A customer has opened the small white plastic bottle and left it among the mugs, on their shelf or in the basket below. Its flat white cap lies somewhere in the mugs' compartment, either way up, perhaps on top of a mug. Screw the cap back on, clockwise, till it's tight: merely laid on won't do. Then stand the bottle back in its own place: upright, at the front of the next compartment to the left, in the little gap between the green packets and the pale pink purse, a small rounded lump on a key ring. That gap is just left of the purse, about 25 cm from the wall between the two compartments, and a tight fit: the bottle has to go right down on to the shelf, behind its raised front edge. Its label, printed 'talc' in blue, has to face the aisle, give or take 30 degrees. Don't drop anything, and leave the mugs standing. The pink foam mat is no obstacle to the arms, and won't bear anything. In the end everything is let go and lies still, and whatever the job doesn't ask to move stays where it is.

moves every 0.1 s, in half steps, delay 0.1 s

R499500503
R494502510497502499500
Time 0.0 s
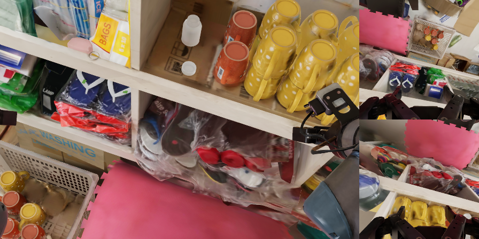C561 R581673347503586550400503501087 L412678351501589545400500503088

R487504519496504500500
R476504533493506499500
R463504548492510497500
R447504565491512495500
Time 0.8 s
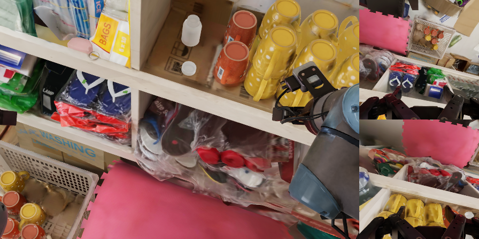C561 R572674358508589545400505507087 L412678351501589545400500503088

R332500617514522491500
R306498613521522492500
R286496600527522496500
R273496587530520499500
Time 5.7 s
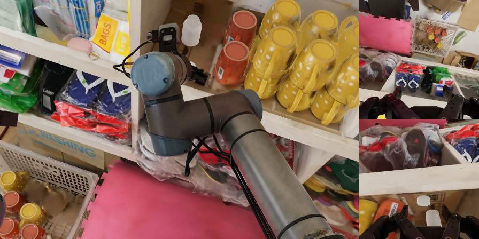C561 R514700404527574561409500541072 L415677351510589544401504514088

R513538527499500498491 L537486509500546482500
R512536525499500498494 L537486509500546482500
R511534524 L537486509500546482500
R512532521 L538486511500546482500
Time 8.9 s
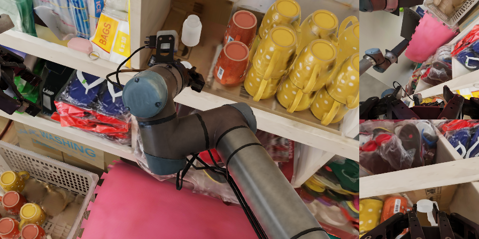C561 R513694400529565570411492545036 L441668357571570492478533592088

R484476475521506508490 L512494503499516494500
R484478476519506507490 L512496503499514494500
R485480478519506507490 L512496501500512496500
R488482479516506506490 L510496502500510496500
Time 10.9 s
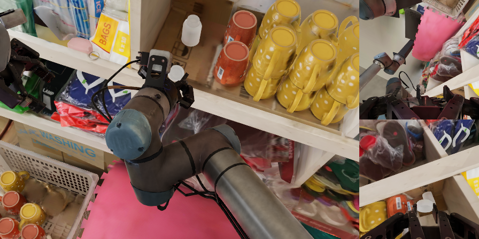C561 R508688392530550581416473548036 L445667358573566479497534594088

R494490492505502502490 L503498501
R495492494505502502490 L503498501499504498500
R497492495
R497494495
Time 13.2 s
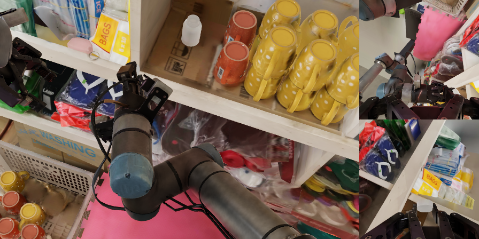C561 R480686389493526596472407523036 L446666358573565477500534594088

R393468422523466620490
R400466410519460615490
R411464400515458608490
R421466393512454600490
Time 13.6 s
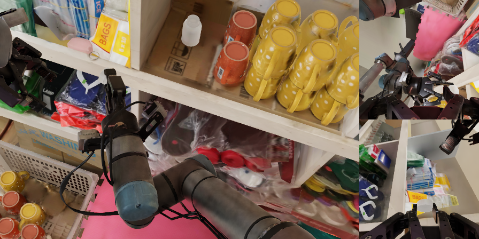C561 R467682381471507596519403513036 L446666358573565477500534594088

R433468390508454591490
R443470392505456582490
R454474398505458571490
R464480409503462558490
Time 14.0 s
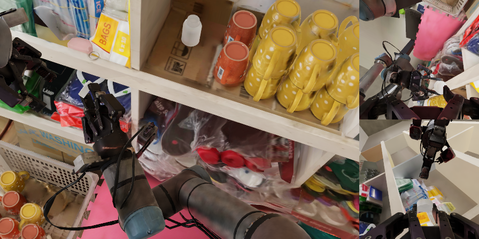C561 R459677368455488589553417515036 L446666358573565477500534594088

R473486424502468546490
R481490445502476532490
R487496464500486520490
R492500479501492511490
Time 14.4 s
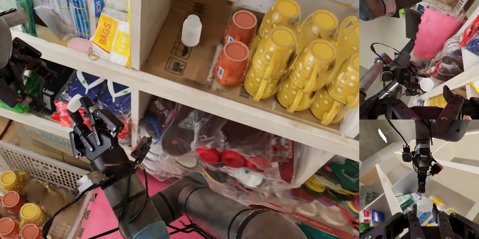C561 R455675358447476582567429523036 L446666358573565477500534594088

R496502491500496504490
R498502496
hold
hold
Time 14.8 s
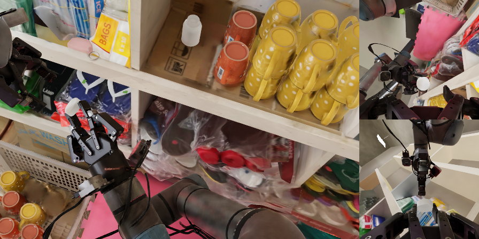C561 R454675357446474580569431524036 L446666358573565477500534594088

hold
hold
L511508499500500500490
L519516498500500500490
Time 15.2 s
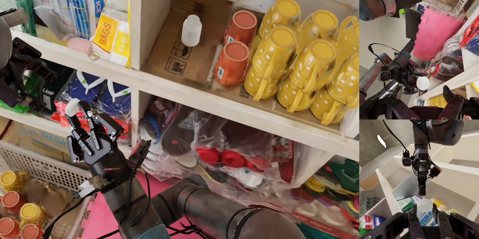C561 R454675356446474580569431524036 L446666358573565477500534594088

L519516498500500500490
L526520494
L529522495500500500487
L524518495500500500490
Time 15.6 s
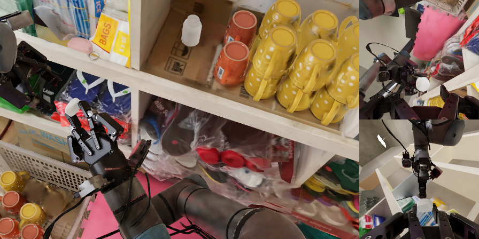C561 R454675357446474580569431524036 L447668358573565477500534594078

L527520496500500500485
L529522495500500500485
L530524493500500500491
L530524493500500500494
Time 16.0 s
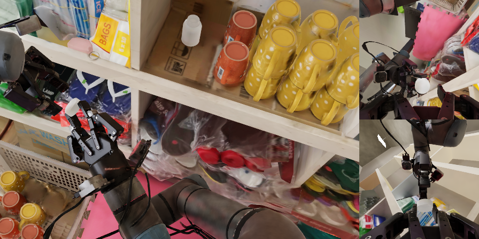C561 R454675357446474580569431524036 L451670358573565477500534594068

L529524491
L526522490
L521516492
L513510494
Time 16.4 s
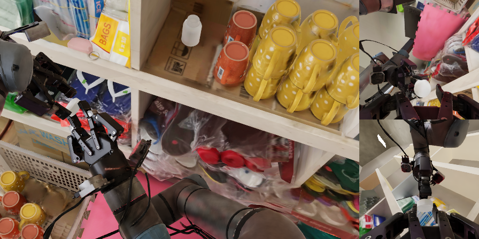C561 R454675357446474580569431524036 L454674357573565477500534594062

L507506497500500500460
L504504498500500500460
L504502498500500500460
hold
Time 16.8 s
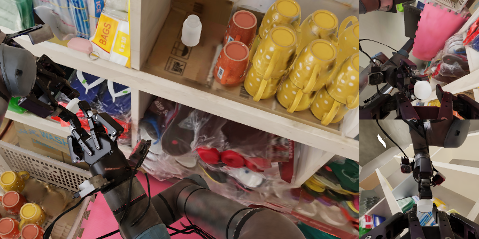C561 R454675357446474580569431524036 L455675356573565477499534594056

L501500497500500500460
L501500497500500500463
L501500497500502500463
L501500497500502500463
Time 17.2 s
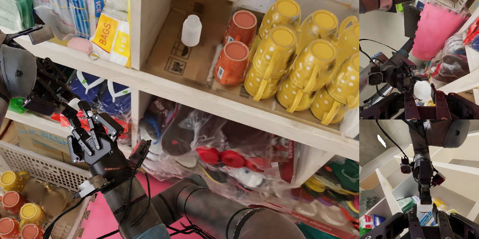C561 R454675357446474580569431524036 L456675356573565477499534594037

hold
hold
hold
hold
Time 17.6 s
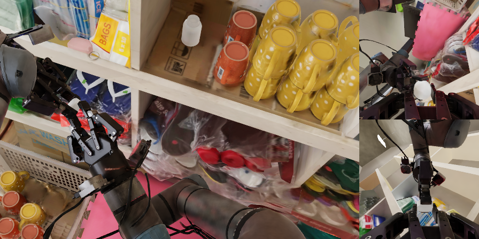C561 R454675357446474580569431524036 L456675356573565477500533594037

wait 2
R498502501500500500533
R498502501500500500533
R498502501500500500533
R498502501500500500533
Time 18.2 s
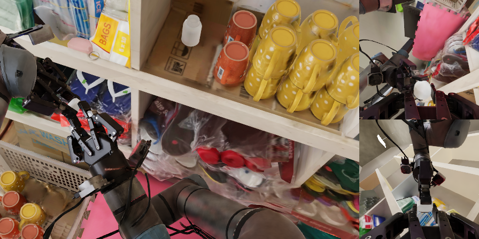C561 R454675356446474580569431524038 L456675356573565477500533594037

R500500500500500500530
R500500500500500500515
hold
hold
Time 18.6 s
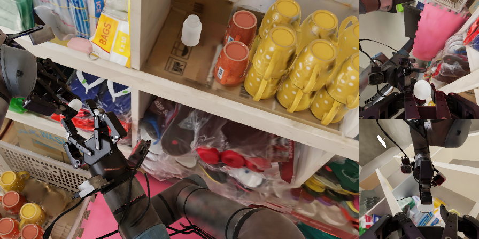C561 R454675357446474580569431524069 L456675356572565477500533594037

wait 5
L492492502
L485482505499498503490
L477474507
L477474507500496504490
L474472506501490515490
L474472506501484526490
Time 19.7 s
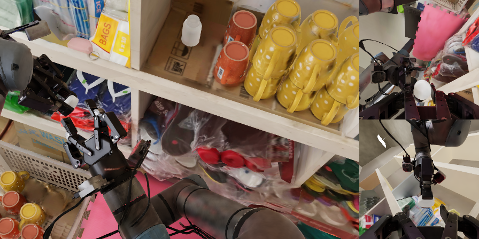C561 R454675357446474580569431524069 L454672357572566477499534594037

L478476504500484529490
L481474502503478539490
L483476501503476545490
L482474500503472549490
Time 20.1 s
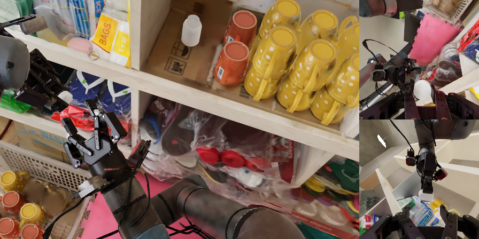C561 R454675357446474580569431524069 L451669357565574482489533594037

L482474500505470553490
L485480501504476542490
L487480500503476540490
L487482500503478539490
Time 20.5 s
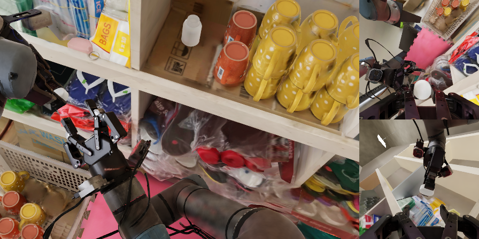C561 R454675357446474580569431524069 L449667357550586489472528592037

L488482499504478536490
L488482499504480536490
L488484499503480534490
L488484499502482532490
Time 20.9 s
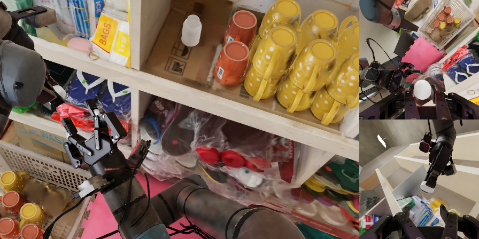C561 R454675357446474580569431524069 L448665357537592494460522589037

L490486498503482530490
L491486500501484526490
L491488500502486523490
L493488499501488522490
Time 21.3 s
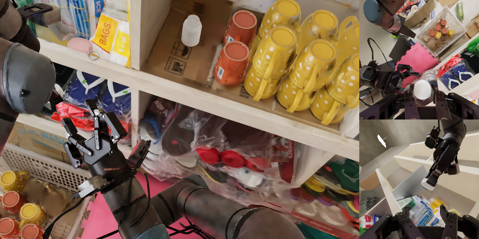C561 R454675357446474580569431524069 L446663357526597497452516586037

L493490499501488522490
L493490499500490520490
L493492499502490519490
L496494500501492515490
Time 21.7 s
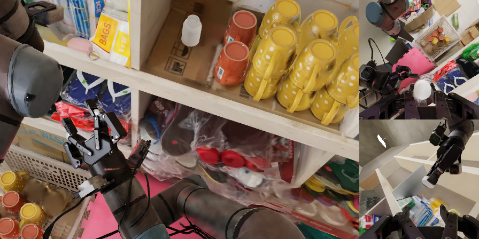C561 R454675357446474580569431524069 L446662357518598498446511584037

L496494500502492514490
L496494500501492515490
L496494500501492515490
L496494500501490515490
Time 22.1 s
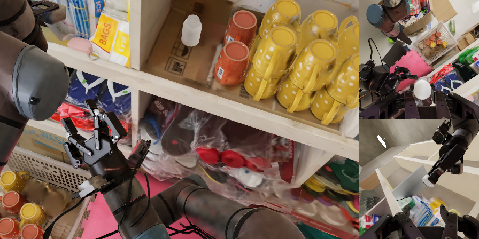C561 R454675357446474580569431524069 L445661357512599499443508582037

L496494500501490515490
L496492500501490517490
L495492498501490517490
L496494500501494513490
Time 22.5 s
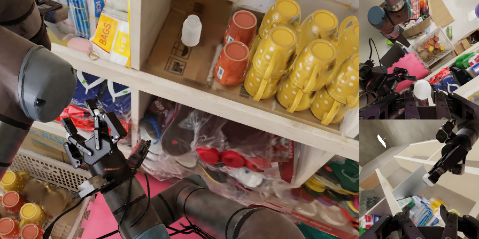C561 R454675357446474580569431524069 L444661357505600500439503579037

L496496500500496509490
hold
hold
hold
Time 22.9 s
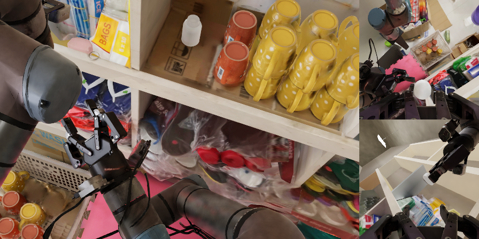C561 R454675357446474580569431524069 L444660357501600500437501578037

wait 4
R502500504
R503500512495502503500
R505502524486502504500
R508504540479504508500
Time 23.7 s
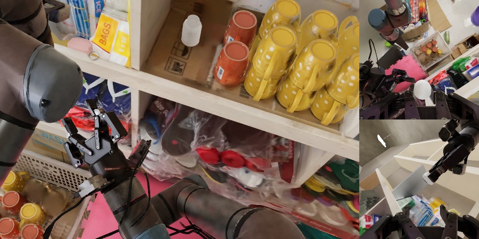C561 R454675357446475580569432525069 L444660357500600500437500578037

R513506556469508510500
R520510570462512513500
R528512582455514517500
R536516591449518519500
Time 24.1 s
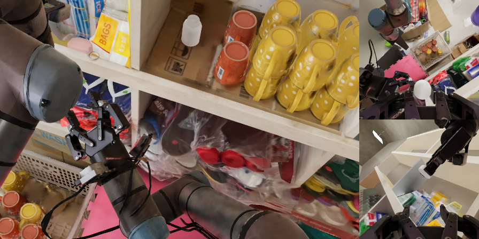C561 R455676362448481584571436529069 L444660357500600500437500578037

R545518596444522522500
R555522598440526524500
R565524596437532525500
R576524590435536526500
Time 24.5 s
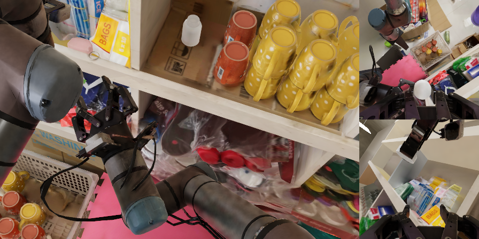C561 R460678373456496590578450536069 L444660357500600500437500578037

R587526581436540528500
R595526570436544528500
R603524560438548529500
R611522547440552528500
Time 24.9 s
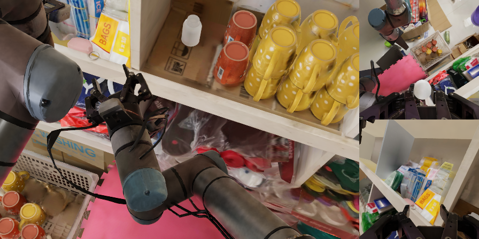C561 R470682385471520594590471534069 L444660357500600500437500578037

R615520534444554526500
R618516520448556525500
R620514506453556522500
R617510496457554520500
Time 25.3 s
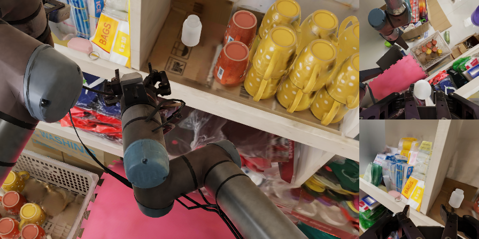C561 R484684390488540591598488518069 L444660357500600500437500578037

R615506486462552518500
R607504478466550516500
R598500474470546512500
R588498472476542509500
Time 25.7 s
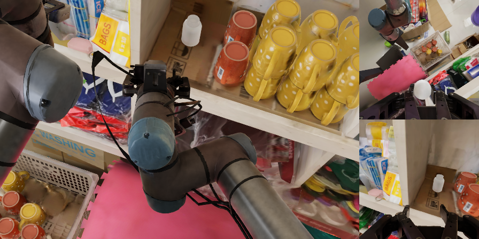C561 R496686389502553585600496500069 L444660357500600500437500578037

R576496473479536508500
R560496476485530505500
R544496481489522505500
R528496489495514503500
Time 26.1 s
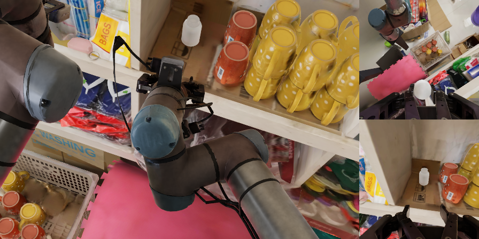C561 R507686385514563577598500482069 L444660357500600500437500578037

R517498494496508502500
R508498498
R504498498
hold
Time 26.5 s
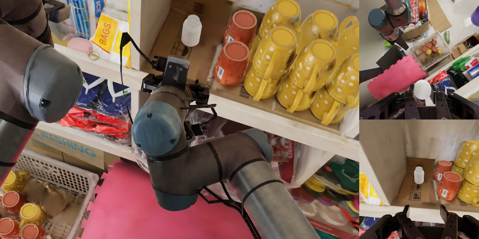C561 R510686384517564575597500477069 L444660357500600500437500578037

hold
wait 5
R499502512497498499500
R496506537489498501500
R495514573476498500500
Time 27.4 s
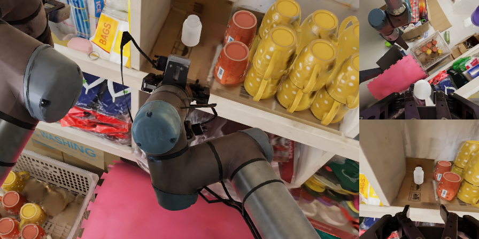C561 R510685384517565574597500477069 L444660357500600500437500578037

R495526613461498503500
R502536641448498507500
R510544657439500511500
R520550656436500515500
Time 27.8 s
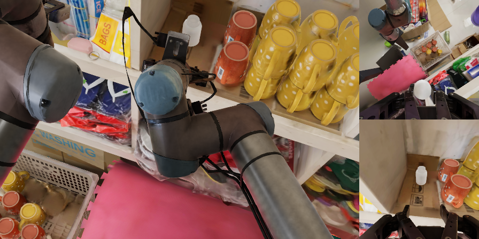C561 R509687396516574565598498478069 L444660357500600500437500578037

R528552644438502518500
R532548620444502517500
R528538588457504516500
R520528557472502511500
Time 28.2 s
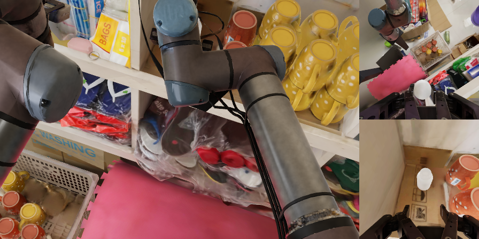C561 R512693414511589544598499478069 L444660357500600500437500578037

R513518532483502506500
R506512517491500504500
R503508507
R502506504
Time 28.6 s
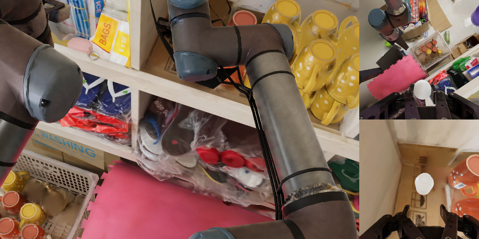C561 R514695419508593536597500477069 L444660357500600500437500578037

R501504502
R501504502
hold
hold
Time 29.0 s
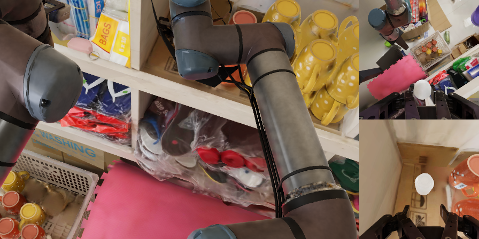C561 R514695419508593535597500478069 L444660357500600500437500578037

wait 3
R502502510
R504506522
R506508528
R507510534
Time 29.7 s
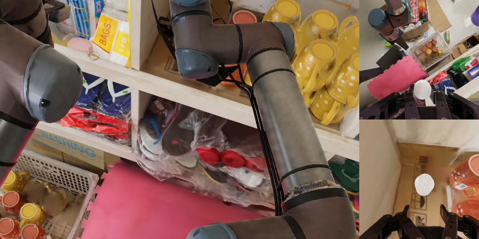C561 R514696420508593535597500478069 L444660357500600500437500578037

R508512536
R508512536
R507510530
R506508528
